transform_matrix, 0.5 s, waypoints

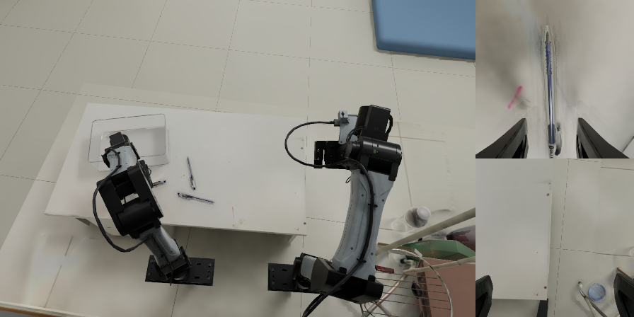R 278 -229 577, 48 1 -88, 4 -100 1, 98. L 267 352 297, 2 -2 -100, 90 43 1, 41. Camera -104 16 1258, 46 2 -89, 6 -100 1
right matrix: 0.878 0.037 0.477 0.278 0.036 -0.999 0.011 -0.229 0.477 0.008 -0.879 0.577; gripper: 0.098
left matrix: -0.431 0.902 0.022 0.267 0.902 0.431 -0.020 0.352 -0.028 0.011 -1.000 0.297; gripper: 0.041

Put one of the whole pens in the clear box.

right matrix: 0.878 0.037 0.476 0.278 0.036 -0.999 0.012 -0.229 0.476 0.007 -0.879 0.577
left matrix: -0.439 0.898 0.006 0.264 0.898 0.439 0.001 0.356 -0.001 0.006 -1.000 0.289
